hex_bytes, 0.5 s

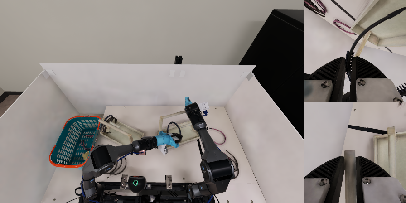R 258 683 488, 25 79 56, 27 50 -82, 17. L 185 780 344, 84 42 34, -52 45 73, 10. Camera 923, 1 77 64, 100 -1 0

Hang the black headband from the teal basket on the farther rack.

800800800800800800FFF81682B82080B810832FFF
